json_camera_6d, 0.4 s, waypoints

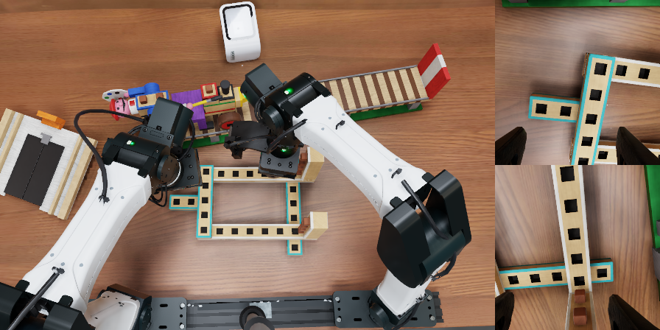R 55 -8 818, -8 34 94, 14 -93 35, 57. L -130 20 802, 9 12 99, 98 -17 -7, 56. Camera 910, 1 -31 -95
{"right": {"position": [0.055, -0.008, 0.818], "rotation": [-0.986, -0.163, -0.025, 0.144, -0.926, 0.348], "gripper": 0.057}, "left": {"position": [-0.130, 0.020, 0.802], "rotation": [-0.164, -0.978, 0.131, 0.982, -0.174, -0.070], "gripper": 0.056}}

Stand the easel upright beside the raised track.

{"right": {"position": [0.055, 0.001, 0.862], "rotation": [-1.000, -0.024, 0.017, 0.028, -0.950, 0.312], "gripper": 0.058}, "left": {"position": [-0.131, 0.022, 0.800], "rotation": [-0.165, -0.978, 0.125, 0.981, -0.176, -0.080], "gripper": 0.057}}
